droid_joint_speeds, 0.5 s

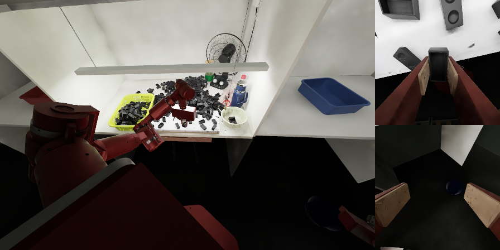R joints 118 -77 -86 -77 19 52 -10, 592 -396 -26, 76 2 -65, 3 -100 0, 74. L joints 35 76 -66 -74 -29 116 -42, 487 462 43, 0 0 -100, 38 -92 0, 21. Base. Head 42 50. Camera 110 51 663, 46 47 -75, 66 -75 -6

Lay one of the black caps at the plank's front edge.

[0.00, 0.00, 0.00, 0.00, 0.00, 0.00, 0.00, 0.00, 0.08, 0.09, -0.10, 0.02, 0.17, -0.03, -0.46, 0.88, 0.000, 0.000, 0.000, 0.00, 0.00]
